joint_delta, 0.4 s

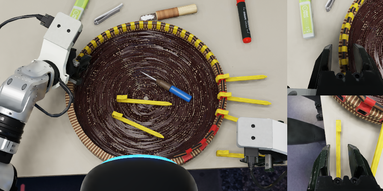R joints -7 -74 18 -12 20 9 64, 203 -186 35, 3 57 -82, 100 -7 -1, 27. L joints -47 44 -25 13 -47 53 -10, 400 137 50, 65 -35 -67, -47 -89 1, 33. Camera -2 0 864, 36 1 -93, 1 -100 -1

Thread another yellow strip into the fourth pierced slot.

R482557558497441526458501 L502495494510506492497501
